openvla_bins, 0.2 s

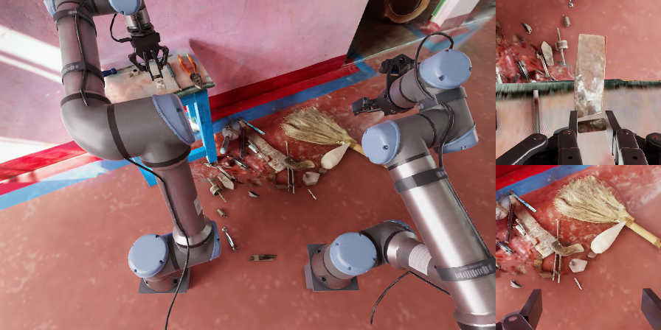R 374 -160 800, -2 7 100, 100 1 2, 88. L -327 -320 936, 8 71 70, -90 36 -25, 27. Camera 1254, 3 -53 -85

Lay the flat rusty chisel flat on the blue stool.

128 128 128 128 128 128 255 112 113 153 128 128 128 0
